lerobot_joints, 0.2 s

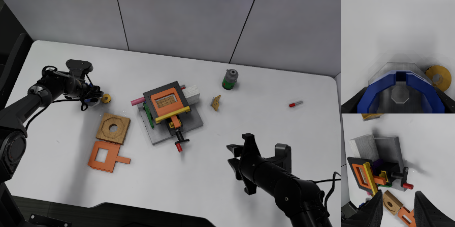R joints 16 70 -46 24 38 67, 284 -178 216, 48 39 -79, -77 -24 -59, 31. L joints -1 118 -78 0 35 -1, 456 304 56, 30 1 -95, 2 -100 0, 62. Camera 101 -46 870, 38 6 -92, 16 -99 0
{"right_j1.pos": 16.0, "right_j2.pos": 69.8, "right_j3.pos": -46.1, "right_j4.pos": 24.4, "right_j5.pos": 38.5, "right_j6.pos": 67.4, "right_grip.pos": 31, "left_j1.pos": -1.4, "left_j2.pos": 118.1, "left_j3.pos": -78.1, "left_j4.pos": -0.1, "left_j5.pos": 35.1, "left_j6.pos": -1.1, "left_grip.pos": 62}

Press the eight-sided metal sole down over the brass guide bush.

{"right_j1.pos": 16.0, "right_j2.pos": 69.8, "right_j3.pos": -46.1, "right_j4.pos": 24.4, "right_j5.pos": 38.5, "right_j6.pos": 67.4, "right_grip.pos": 31, "left_j1.pos": -5.0, "left_j2.pos": 118.9, "left_j3.pos": -81.3, "left_j4.pos": 0.1, "left_j5.pos": 37.6, "left_j6.pos": -1.1, "left_grip.pos": 21}
